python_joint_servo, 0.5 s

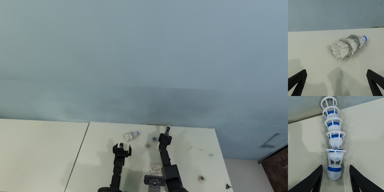R joints -27 -9 13 -69 5 -32 58, 571 -116 29, 62 -17 -77, -28 -96 -2, 45. L joints -4 -6 2 105 4 -1 -33, 443 238 73, 93 1 -37, 0 -100 -3, 99. Camera -78 41 1257, 68 5 -73, 8 -100 1
right.servo_j([-0.477, -0.164, 0.229, -1.201, 0.094, -0.553, 1.014])
right.gripper.move(0.045)
left.servo_j([-0.074, -0.100, 0.036, 1.831, 0.072, -0.014, -0.568])
left.gripper.move(0.099)

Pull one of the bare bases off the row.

right.servo_j([-0.496, -0.166, 0.263, -1.129, 0.073, -0.617, 0.977])
right.gripper.move(0.013)
left.servo_j([-0.070, -0.105, 0.035, 1.847, 0.072, -0.019, -0.587])
